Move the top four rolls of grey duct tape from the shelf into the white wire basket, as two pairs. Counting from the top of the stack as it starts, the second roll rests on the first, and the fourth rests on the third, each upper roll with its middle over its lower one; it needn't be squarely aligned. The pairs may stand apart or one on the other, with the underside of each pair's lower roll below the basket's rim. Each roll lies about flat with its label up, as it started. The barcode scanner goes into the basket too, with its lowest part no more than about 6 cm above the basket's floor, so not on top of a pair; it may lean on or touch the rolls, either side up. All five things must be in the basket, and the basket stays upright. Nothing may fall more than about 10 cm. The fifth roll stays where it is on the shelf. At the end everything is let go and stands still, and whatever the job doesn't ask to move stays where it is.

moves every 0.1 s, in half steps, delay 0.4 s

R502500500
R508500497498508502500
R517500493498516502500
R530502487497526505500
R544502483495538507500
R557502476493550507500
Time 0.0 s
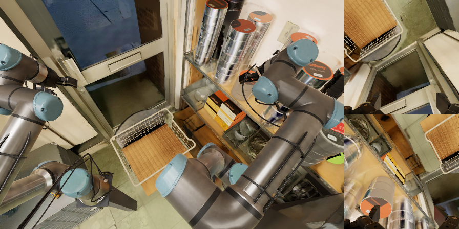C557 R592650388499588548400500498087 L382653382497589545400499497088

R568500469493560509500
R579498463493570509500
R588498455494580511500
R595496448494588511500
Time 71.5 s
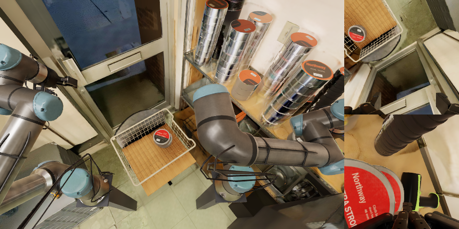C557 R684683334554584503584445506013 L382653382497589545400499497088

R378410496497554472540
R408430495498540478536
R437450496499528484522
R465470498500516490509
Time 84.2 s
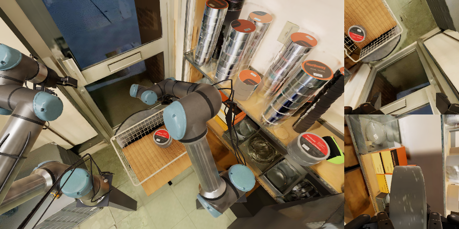C557 R511735427582552523550415514051 L382653382497589545400499497088

R395718430498486502490
R417676441498490502490
R421688430498490502490
R431682426498490502490
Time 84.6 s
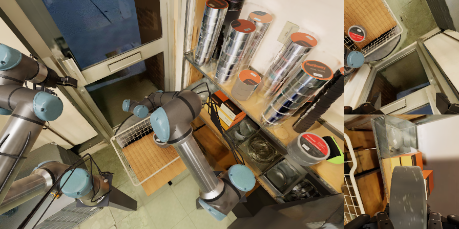C557 R494761423580553528550415517051 L382653382497589545400499497088

R439676425498490502490
R450658429500490500490
R464622443500494500490
R477582461
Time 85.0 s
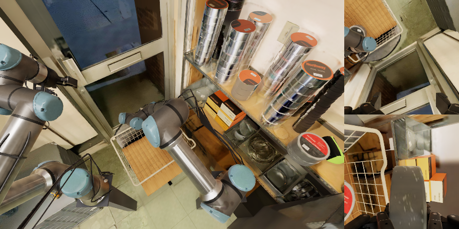C557 R483784416578554531550416520051 L382653382497589545400499497088

R488548476
R494526487
R497514492
R499508496
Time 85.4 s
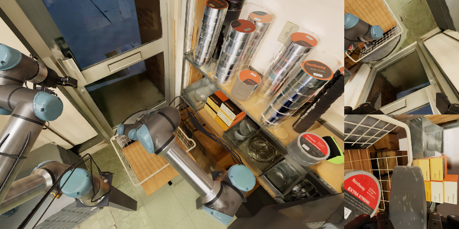C557 R477802408577554534550416522051 L382653382497589545400499497088

R499506496
R500504498
hold
hold
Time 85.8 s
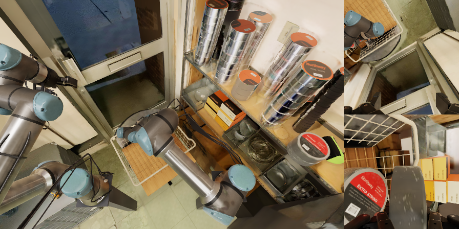C557 R476806406576554535550416522051 L382653382497589545400499497088

hold
hold
hold
R500512500
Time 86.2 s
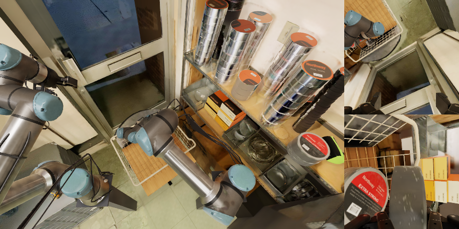C557 R476807406576554535550416522051 L382653382497589545400499497088

R500524500
R498536498
R496542499
R496546499
R496548499
R496550499498498500490
R496544499
R496532499
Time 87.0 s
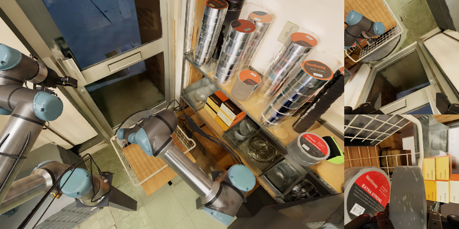C557 R475811405577554534549416523051 L382653382497589545400499497088

R498520498
R493522497500500500536
R491530493500500502536
R486538490500500502536
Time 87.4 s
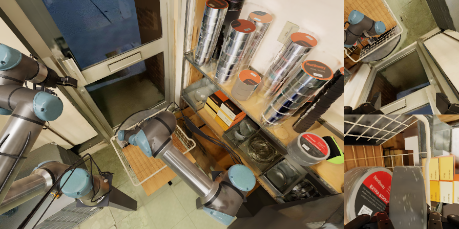C557 R475816405576554534549416523051 L382653382497589545400499497088

R484544488500500502535
R482546491500500500530
R483540493500500500516
R476530490
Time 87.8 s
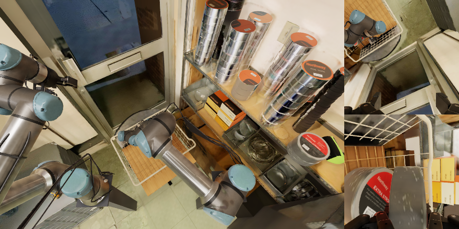C557 R474819405576554535549416523054 L382653382497589545400499497088

R471522486
R465514482
R460510480
R456508479
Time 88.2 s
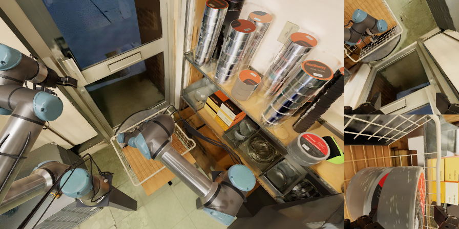C557 R472824404576555535550416523087 L382653382497589545400499497088

R456506479
R458506481
R469460485
R480414489
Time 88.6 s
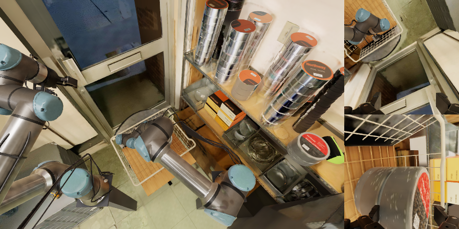C557 R468826402576555535549416523087 L382653382497589545400499497088

R489370494
R494336499
R498368498
R500406498
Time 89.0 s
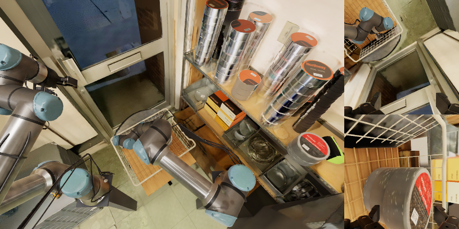C557 R464825400576555535549416523087 L382653382497589545400499497088

R500444498
R500470500
R498486500
hold
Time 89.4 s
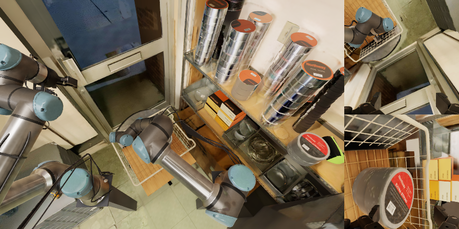C557 R463808400576555535549416524087 L382653382497589545400499497088

R498506500
R500510500
R500510500
R500510500
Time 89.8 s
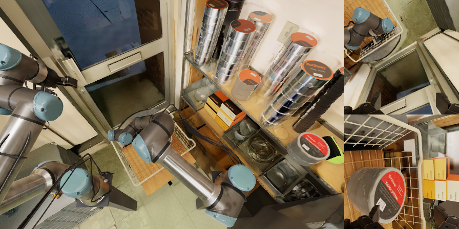C557 R463803399576555535549416523087 L382653382497589545400499497088

R500510500
R502508500
R500504500
hold
hold
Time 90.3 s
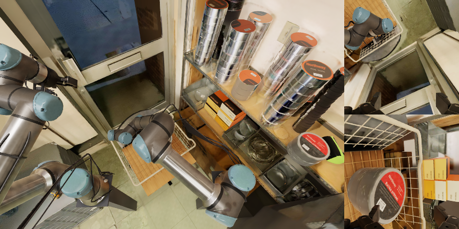C557 R462804400576555535550416523087 L382653382497589545400499497088

hold
hold
R541472491499502504460
R580448483495504509460
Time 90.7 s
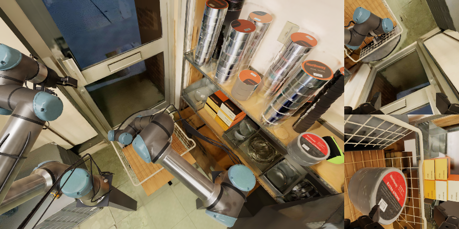C557 R462805399576555535549416523087 L382653382497589545400499497088

R617424474494506513460
R641406471494508515490
R615424475496506513460
R623420474496506513460
R627418471494506513460
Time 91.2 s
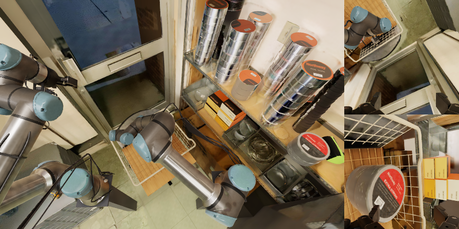C557 R466803398576556534551417524080 L382653382497589545400499497088

R641410469494508513460
R652402465492508515464
R619424472496506511478
R623422472496506511491
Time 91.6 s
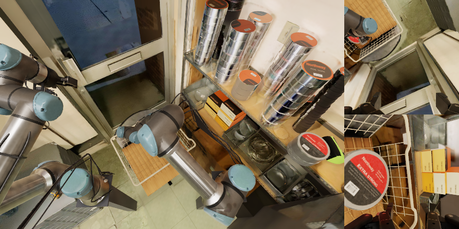C557 R483792395573561530556421524035 L382653382497589545400499497088

R629420469496506511493
R640410467494508513500
R652402463494508513500
R619424470496506511500
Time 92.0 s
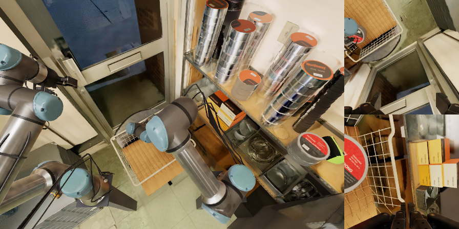C557 R498782391571565527561424524004 L382653382497589545400499497088

R622422468496506511500
R626420467496506511500
R640412465496508511500
R652404461496508511500
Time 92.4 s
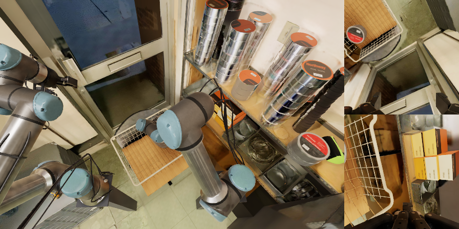C557 R514772388568569523565428524000 L382653382497589545400499497088

R618424468497506509500
R622422466497506509500
R626420465497506509500
R640412463498506511500
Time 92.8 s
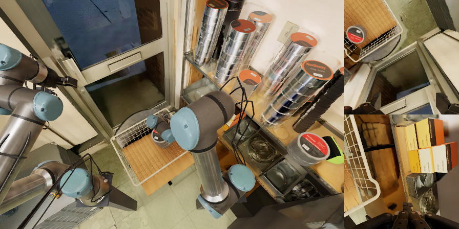C557 R529762384566573520569431524000 L382653382497589545400499497088

R651406459498508511500
R620426466497506509500
R622424464497506509500
R626422463497506507500
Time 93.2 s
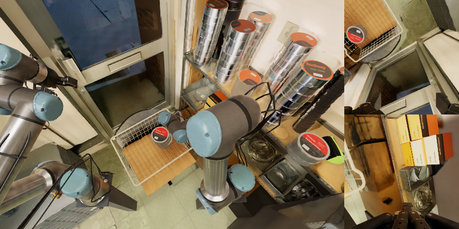C557 R545753380564575517572434523000 L382653382497589545400499497088

R639414459497506509500
R651406455497506509500
R617428462499506506500
R621426462499506506500
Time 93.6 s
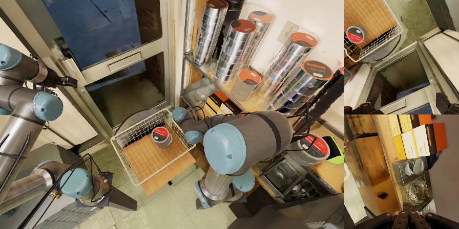C557 R561742376561578514575437522000 L382653382497589545400499497088

R625422459499506506500
R639414457499506506500
R650406453499506506500
R617426460499504504500
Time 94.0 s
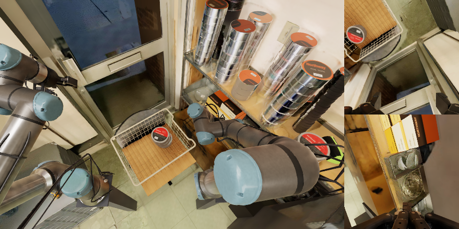C557 R577732371559580512577440520000 L382653382497589545400499497088

R619424458499504504500
R623422457499506504500
R636414453499506504500
R648404451501506504500
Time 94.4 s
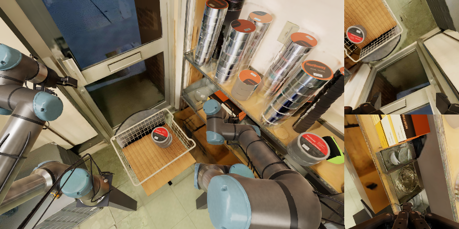C557 R593722367557582510580442519000 L382653382497589545400499497088

R617424460
R619420458500504502500
R623418457500504502500
R636410453500506502500
